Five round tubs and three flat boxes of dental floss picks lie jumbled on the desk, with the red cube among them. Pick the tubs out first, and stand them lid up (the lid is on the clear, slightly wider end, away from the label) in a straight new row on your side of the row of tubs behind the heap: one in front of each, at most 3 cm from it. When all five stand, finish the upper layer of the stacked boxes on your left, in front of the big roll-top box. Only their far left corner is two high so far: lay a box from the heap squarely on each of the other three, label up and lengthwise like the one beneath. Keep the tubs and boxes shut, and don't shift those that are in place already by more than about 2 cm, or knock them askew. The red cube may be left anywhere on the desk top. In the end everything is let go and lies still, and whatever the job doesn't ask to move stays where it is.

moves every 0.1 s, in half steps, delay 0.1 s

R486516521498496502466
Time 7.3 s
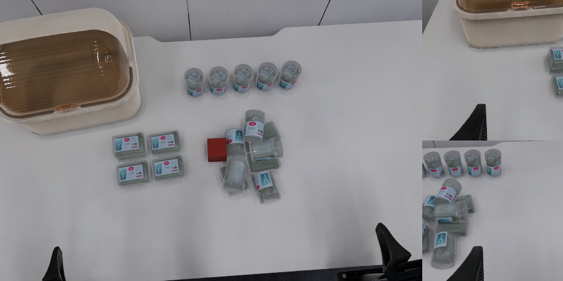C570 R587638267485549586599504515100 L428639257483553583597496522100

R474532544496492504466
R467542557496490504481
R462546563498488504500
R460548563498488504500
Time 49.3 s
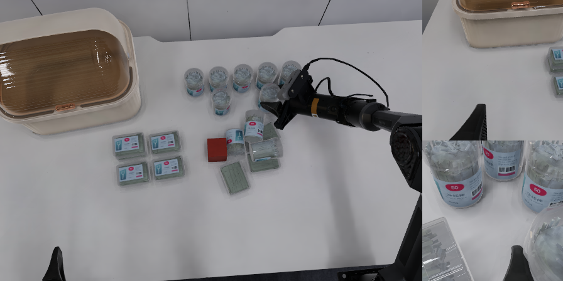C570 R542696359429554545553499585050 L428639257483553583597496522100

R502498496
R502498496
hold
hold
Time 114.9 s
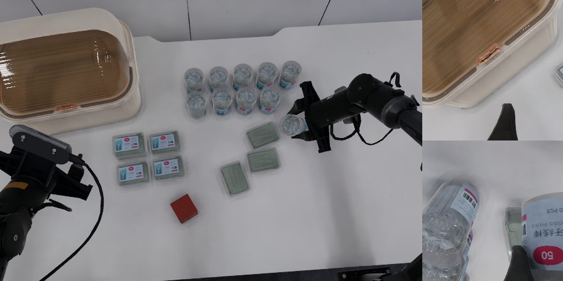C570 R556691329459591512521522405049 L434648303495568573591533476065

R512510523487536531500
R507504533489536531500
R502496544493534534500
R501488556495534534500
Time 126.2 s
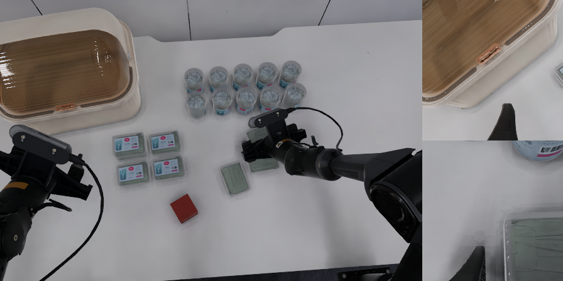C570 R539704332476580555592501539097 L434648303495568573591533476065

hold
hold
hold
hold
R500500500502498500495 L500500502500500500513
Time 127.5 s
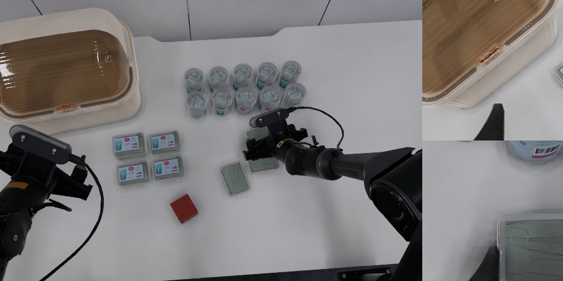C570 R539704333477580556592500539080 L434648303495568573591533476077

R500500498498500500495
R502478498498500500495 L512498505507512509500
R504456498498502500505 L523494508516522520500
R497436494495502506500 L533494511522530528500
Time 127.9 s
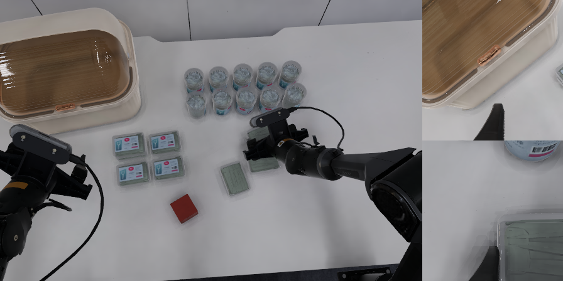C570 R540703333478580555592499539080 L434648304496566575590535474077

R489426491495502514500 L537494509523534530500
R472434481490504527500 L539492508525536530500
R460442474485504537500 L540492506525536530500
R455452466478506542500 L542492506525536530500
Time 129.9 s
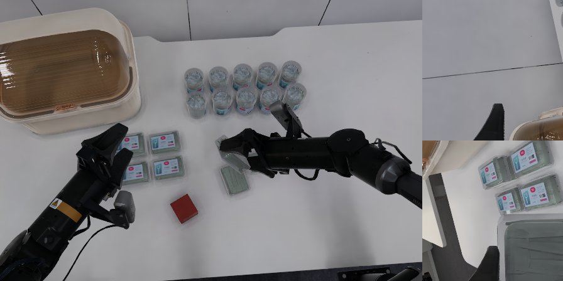C570 R516666306419556519553583483080 L466641303548519585496598481077

R465408467468502541500 L543506486524536528500
R467406467466502541500 L542506484524536526500
R469404467466502541500 L542506484524536528500
R478428476477500530500 L539502485526538526500
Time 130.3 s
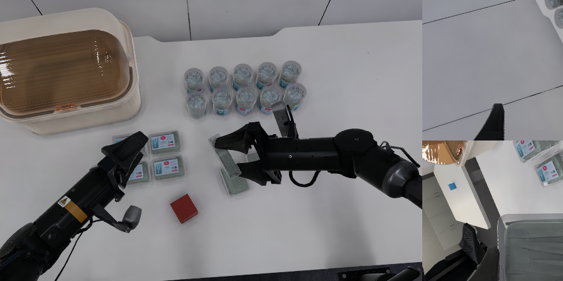C570 R510655300409540514533587462080 L473643301564517575477597498077

R485450485490498519500 L537502485526538526500
R489468489497496512500 L536504483524538526500
R491474489501494508500 L534506483524538526500
R491476489501494508500 L532508483524536524500
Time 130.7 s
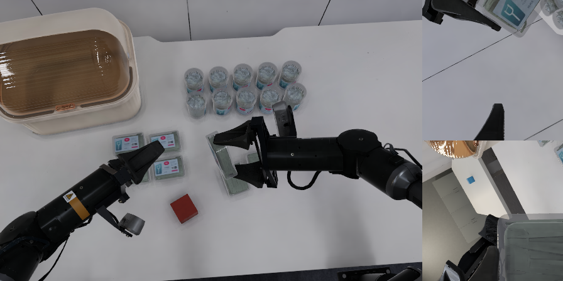C570 R509651299408536513527586458080 L478642299574516565466592516077

R491476489501494508500 L532508483526536524500
R493480491501496506500 L532508483526538524500
R496484496 L530508483526538524500
R498490500 L528512480524538524500
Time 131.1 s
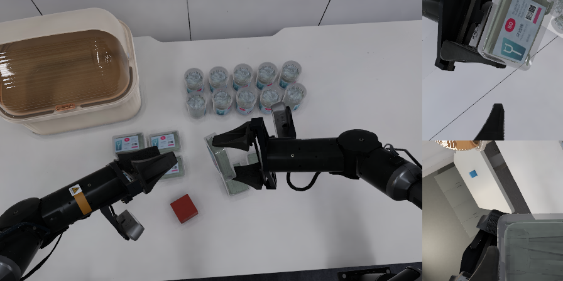C570 R508650298406533511526587458080 L483642297584518551459583538077

R498494502 L526514480524536524500
L526514480524536524500
L526516480526538524500
L528516482521532518500
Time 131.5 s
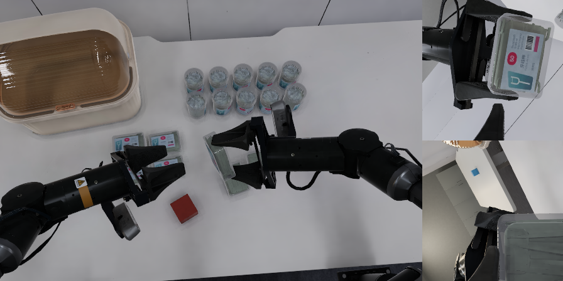C570 R508649298406533511525587459080 L486643295590524535458568560077

L527518488513524513500
L525516492507516509500
L523514494505512507500
L520516496505510507500
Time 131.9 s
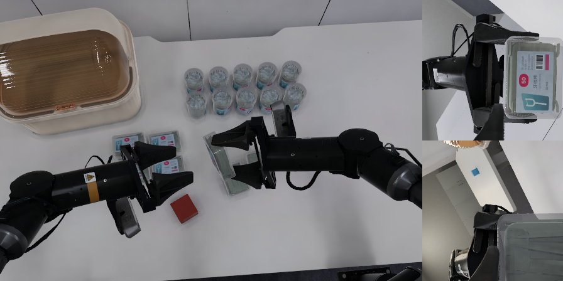C570 R508649298406533511525587459080 L490644293592527527462562569077

L520518500505510507500
L518518502505508508500
L512514501503506506500
L506512501
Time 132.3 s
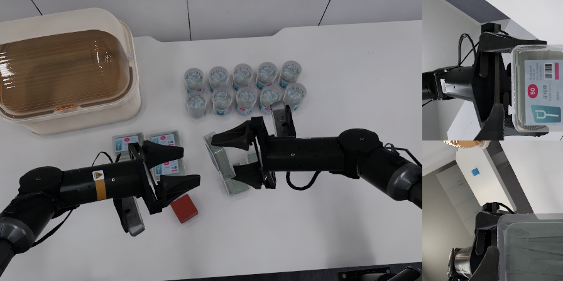C570 R508649298406533511525587459080 L492645293593528524464559572077

L502512500
L502512500
L502510500
L502508500
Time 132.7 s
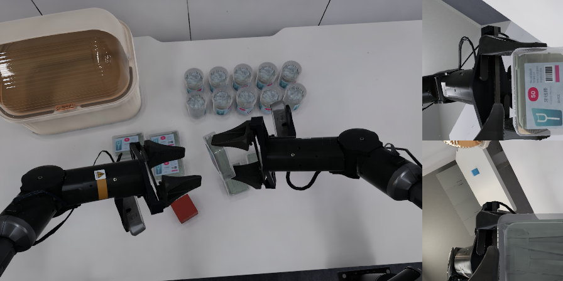C570 R508649298406533511525587459080 L493646293593529523464558573077

L500506502
hold
hold
hold
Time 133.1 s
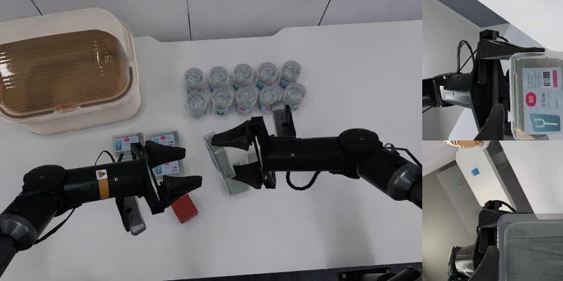C570 R508649298406533511525587459080 L493647293593530523464558573077

hold
L522508506
L539514511500502498500
L537514511
L535508513
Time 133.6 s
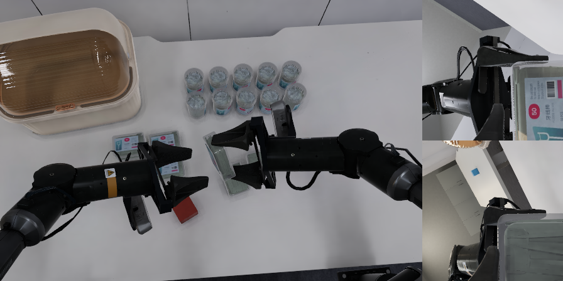C570 R508649298406533511525587459080 L497649294593530521465558574077

L533506513
L531504511
L525502510
L521502510
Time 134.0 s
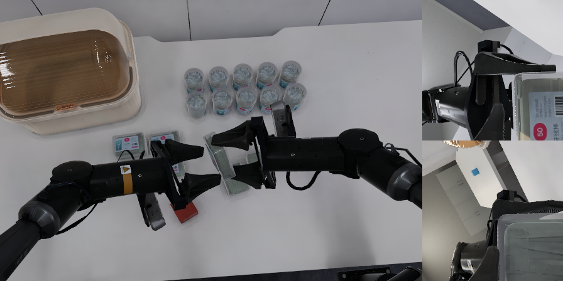C570 R508649298406533511525587459080 L502651295593530521465558574077

L519502508
L517500508
L517500508
L517500508
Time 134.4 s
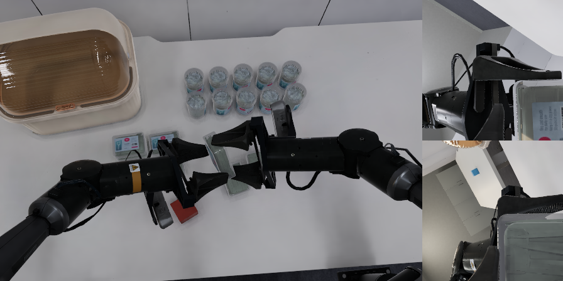C570 R508649298406533511525587459080 L505652296593530521465558574077

L512498505
L506498503
L502496502
L502496502
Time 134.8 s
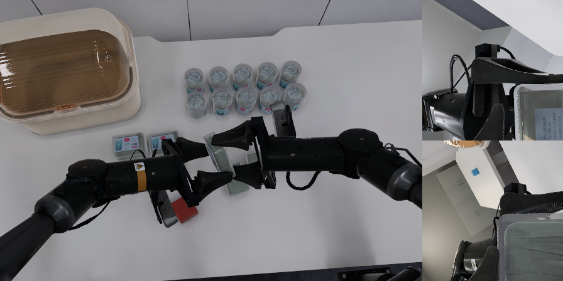C570 R508649298406533511525587459080 L507652297593530521465557574077

L502496502
L502496502
hold
hold
hold
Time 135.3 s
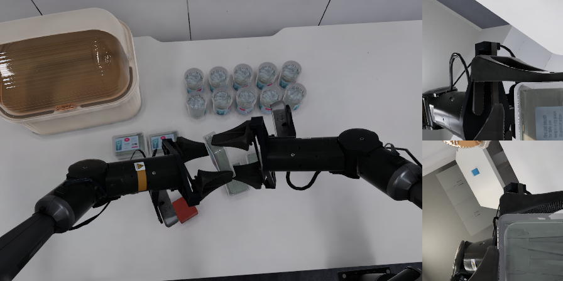C570 R508649298406533511525587459080 L507652297593529522465558573077

hold
hold
L500500500500500500495
L500500500500500500495
L500500500500500500490
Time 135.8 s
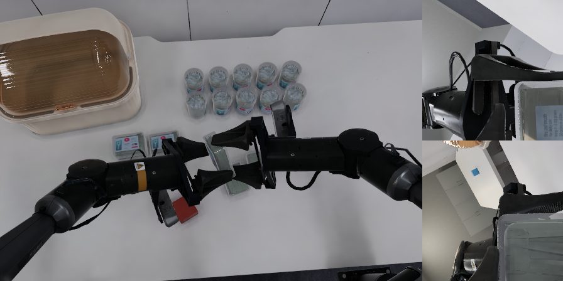C570 R508649298406533511525587459080 L507652297593529522465558573075

L500500500500500500490
L500500500500500500490
L500500500500500500490
L500500500500500500490
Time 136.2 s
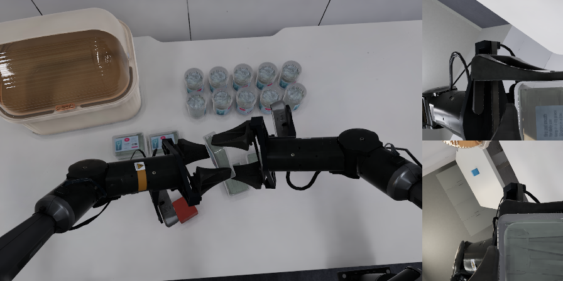C570 R508649298406533511525587459080 L507652297593529522465558573060

L500500500500500500490
L498500500500500500490
L498500500500500500495
L498500500500500500495
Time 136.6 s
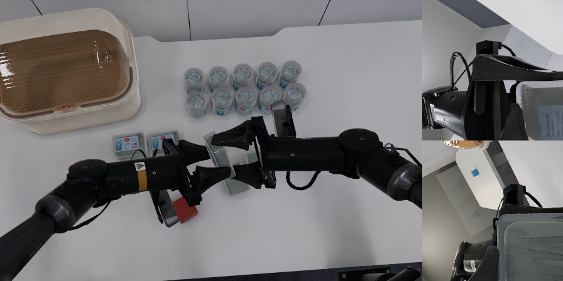C570 R508649298406533511526587459080 L507652297593529522465558574056

L498500500500500500495
L498500500500500500505
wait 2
R500500500500500500517
R500500498500500500517
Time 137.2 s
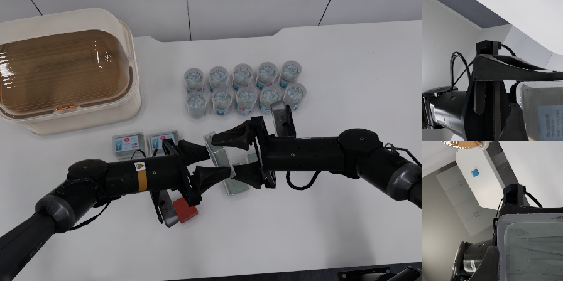C570 R508649298406533512525587459087 L507652297593529522465558574056

R500500498500500500510
hold
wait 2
R524494498 L490502505492492499500
R549488496 L479506512486482499500
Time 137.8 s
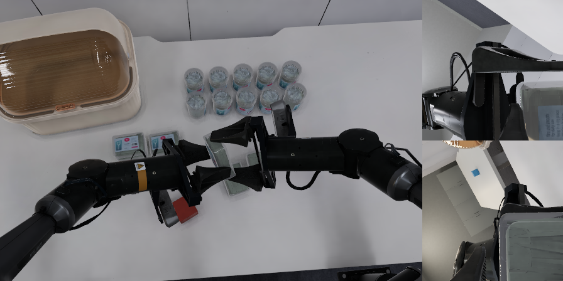C570 R508648298406532512525588459097 L507652297593529522465558573056

R573496494501500492500 L480512518480474498500
R587514492500498482500 L484512525478468498500
R581522489500498478500 L490510525478470498500
R579540489501498468500 L494512524476468498500
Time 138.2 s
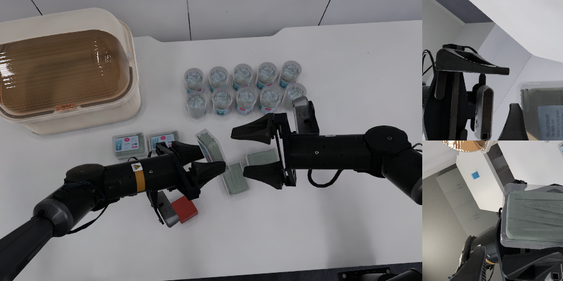C570 R519645298407535513527588460097 L504655300590532530456565562056

R577554491504500460500 L496514524474466496500
R559548493503500468500 L496510518480474496500
R563544492503500464500 L494512518480472496500
R573544492506502460500 L492518519476468498500
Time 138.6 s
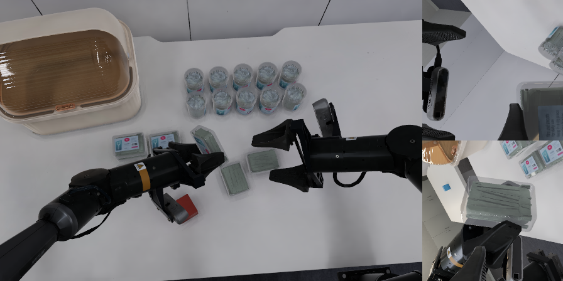C570 R530650297414550513542583463097 L503658303584536540447572545056

R585544489506504452500 L492526521470462497500
R589544488508504451500 L490528523468458497500
R591544490509506449500 L490528521468458495500
R593542494511506449500 L490530521468458495500
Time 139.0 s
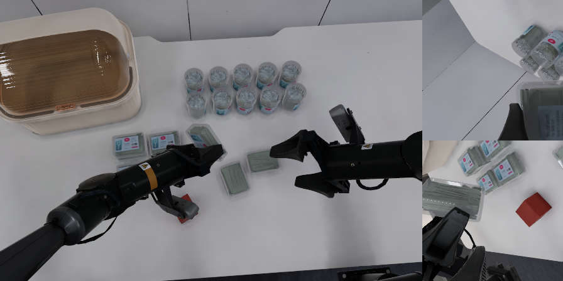C570 R544655294430570516563570467097 L501662306574543552440578520056

R595542494511506449500 L490532521468458495500
R597540493511506449500 L490532521466460497500
R599540493511506449500 L490528523468460495500
R601540493511508449500 L490524523468460495500
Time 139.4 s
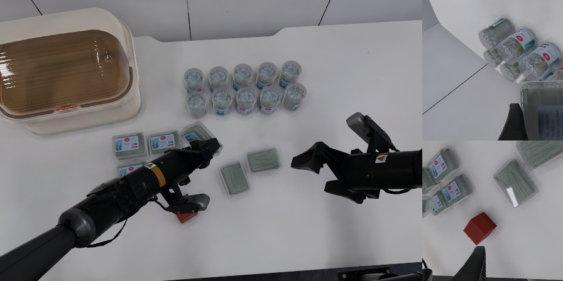C570 R558658291451585521579553470097 L499668309561552559440579492056

R601538495511508449500 L490524521468460495500
R601536495511506449500 L490524521466462495500
R572526500507504464500 L495516514476474496500
R570524500507502464500 L493516511476474496500
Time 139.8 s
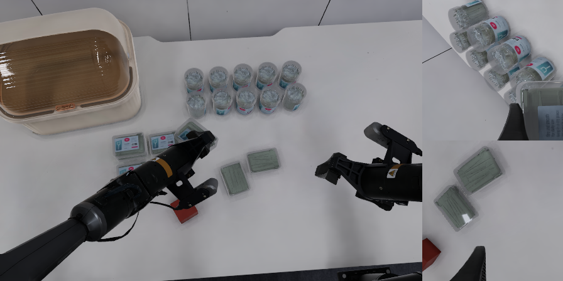C570 R571661290472593526589535469097 L497672312551560561445578470056

R577524497510502461500 L493518511474472496500
R562520499509502469500 L495514510480478496500
R538512503506502480500 L493516509476476494500
R518506506505500490500 L491518511472472494500
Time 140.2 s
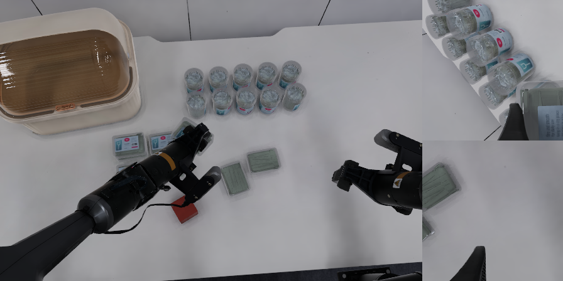C570 R580664288489595528593520469097 L495675314542568560451573452056

R509504507505500494500 L487520515464468493500
R509504507 L485522515463468493500
R507504507 L481524514463468491500
R506504505 L477524514463468491500
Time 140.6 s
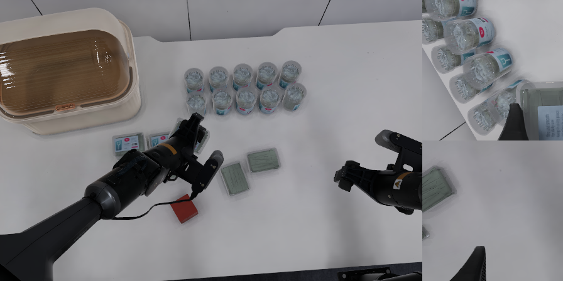C570 R581664289490595530593519470097 L494678315535576555463565433056

R504502502 L475522514461470490500
L475520516461470489500
L476520516461470487500
L476522516461472487500
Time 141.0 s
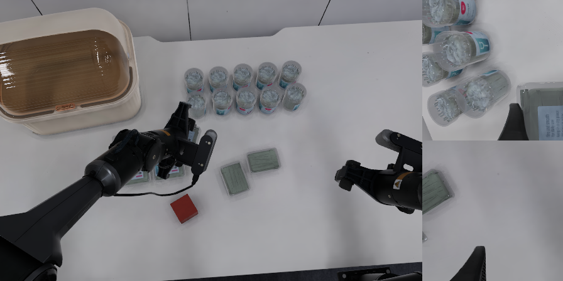C570 R582664289491595530594518470097 L490681318530585544480550416056

L475522514461472485500
L475522514459472484500
L475522512459474484500
L475522512459474484500
